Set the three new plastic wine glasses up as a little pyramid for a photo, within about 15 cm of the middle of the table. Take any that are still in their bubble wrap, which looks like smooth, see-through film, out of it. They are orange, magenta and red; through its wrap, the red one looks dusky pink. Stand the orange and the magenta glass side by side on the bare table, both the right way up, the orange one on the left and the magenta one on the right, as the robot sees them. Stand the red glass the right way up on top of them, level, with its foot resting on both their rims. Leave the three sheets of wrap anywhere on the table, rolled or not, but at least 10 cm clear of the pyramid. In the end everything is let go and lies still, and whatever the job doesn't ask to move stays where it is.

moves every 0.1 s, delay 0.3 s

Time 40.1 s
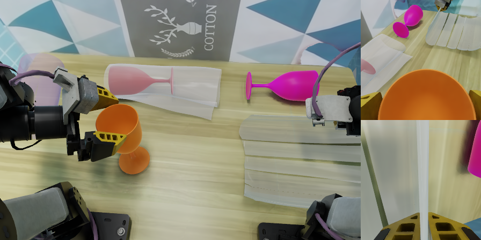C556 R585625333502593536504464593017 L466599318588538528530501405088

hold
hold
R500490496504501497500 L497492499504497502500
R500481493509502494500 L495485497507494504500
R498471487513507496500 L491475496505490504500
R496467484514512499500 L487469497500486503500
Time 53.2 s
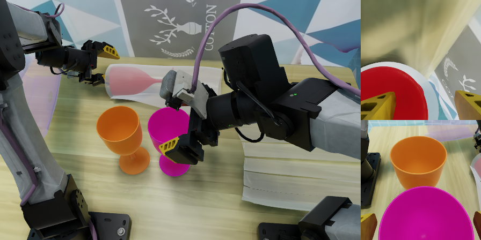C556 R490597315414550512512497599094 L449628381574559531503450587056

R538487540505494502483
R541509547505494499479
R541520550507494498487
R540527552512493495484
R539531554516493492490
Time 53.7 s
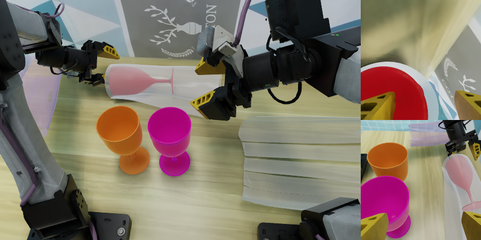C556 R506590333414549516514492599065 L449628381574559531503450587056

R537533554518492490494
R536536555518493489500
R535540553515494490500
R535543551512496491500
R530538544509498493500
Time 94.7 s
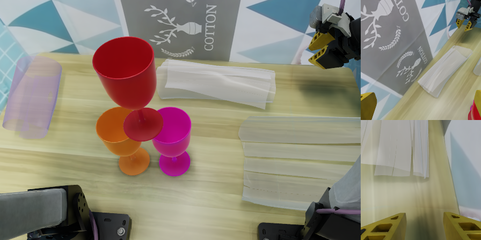C556 R573608368442578525521485597036 L466529336563548561555528422094

done
